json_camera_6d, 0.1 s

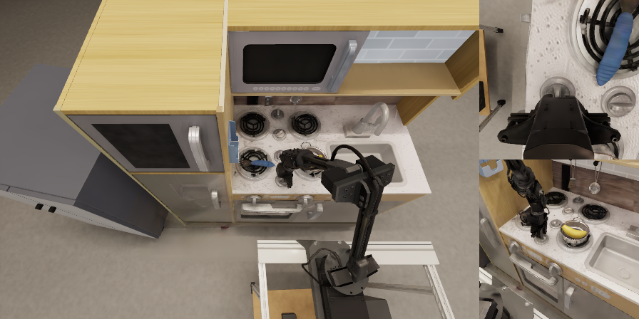R 155 60 790, 0 43 90, -14 -89 42, 16. Camera 767, 0 -44 -90
{"arm": {"position": [0.155, 0.060, 0.790], "rotation": [-0.990, 0.128, -0.063, -0.143, -0.895, 0.423], "gripper": 0.016}}

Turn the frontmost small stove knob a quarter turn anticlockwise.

{"arm": {"position": [0.154, 0.063, 0.790], "rotation": [-0.988, 0.137, -0.064, -0.152, -0.890, 0.431], "gripper": 0.000}}
